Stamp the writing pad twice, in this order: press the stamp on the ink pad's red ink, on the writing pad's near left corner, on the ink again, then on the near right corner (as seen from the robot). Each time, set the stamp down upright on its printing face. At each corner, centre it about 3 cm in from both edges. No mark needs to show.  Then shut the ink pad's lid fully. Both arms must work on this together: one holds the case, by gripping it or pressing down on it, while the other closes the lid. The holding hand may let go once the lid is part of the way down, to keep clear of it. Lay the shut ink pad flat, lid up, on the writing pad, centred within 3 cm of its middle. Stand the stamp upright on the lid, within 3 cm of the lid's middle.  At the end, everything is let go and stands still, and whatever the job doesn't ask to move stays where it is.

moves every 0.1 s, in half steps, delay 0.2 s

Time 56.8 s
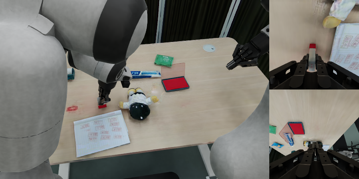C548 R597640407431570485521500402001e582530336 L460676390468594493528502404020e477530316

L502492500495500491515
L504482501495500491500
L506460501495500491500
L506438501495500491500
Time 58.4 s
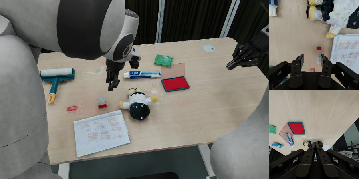C548 R597640407431570485521500402001e582531336 L473658399473596497526504404041e471525310

R491510507 L560494549491502489500
R484518514 L560494551491502489494
R477526519 L565492554492502487494
R472534526 L579488559492504483494
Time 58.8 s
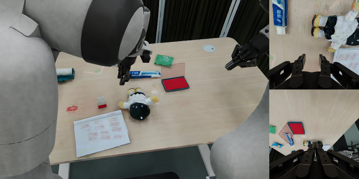C548 R596641408430570485521499402001e582531337 L484657406477597498526505403034e476528313

R479532523 L566486550492504485500e509524536
R472542528 L568486550492504485494
R467548536503500494499 L571486552492504483494
R458556543503500494499 L580482560493502481494
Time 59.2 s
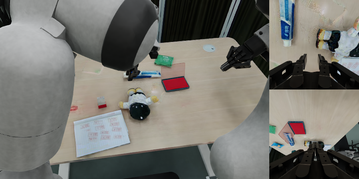C548 R593644410429569484521499402001e581532339 L494658413479598499525505403028e481533317

R465546535503500494499 L566480550492504483500
R463550535 L569480554492504485494
R461554537 L575480555492504483494
R454558542 L584480562493504481494
